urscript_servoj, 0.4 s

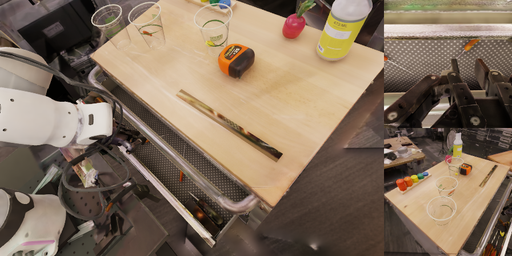R joints -58 -76 117 -173 137 120 -62, 319 -2 -60, 39 0 -92, -2 100 -1, 27. Camera 320 -372 451, 20 46 -86, 71 -68 -20
servoj([-1.0164, -1.3258, 2.0456, -3.0199, 2.3912, 2.1007, -1.0883])
rq_move(177)

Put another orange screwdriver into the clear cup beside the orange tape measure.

servoj([-1.0643, -1.2567, 2.1679, -2.9262, 2.5201, 2.3043, -0.9850])
rq_move(175)
